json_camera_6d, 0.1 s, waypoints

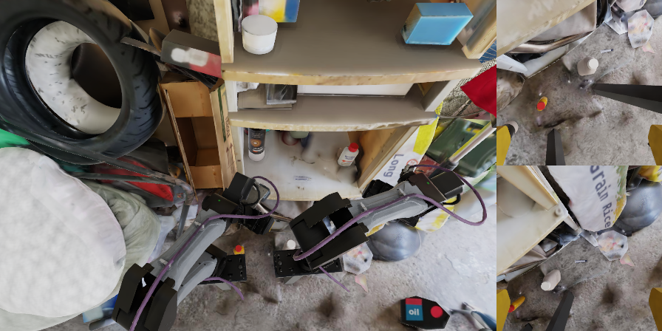R 412 110 741, 19 14 97, 83 51 -23, 93. L 23 159 808, 43 25 87, 76 42 -50, 93. Camera 1349, -2 -51 -86
{"right": {"position": [0.412, 0.110, 0.741], "rotation": [0.524, -0.851, 0.021, 0.831, 0.506, -0.232], "gripper": 0.093}, "left": {"position": [0.023, 0.159, 0.808], "rotation": [0.486, -0.874, 0.013, 0.759, 0.415, -0.501], "gripper": 0.093}}

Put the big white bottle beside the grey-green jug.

{"right": {"position": [0.458, 0.138, 0.740], "rotation": [0.636, -0.765, 0.099, 0.749, 0.582, -0.317], "gripper": 0.093}, "left": {"position": [0.064, 0.186, 0.873], "rotation": [0.606, -0.785, -0.131, 0.575, 0.545, -0.610], "gripper": 0.093}}
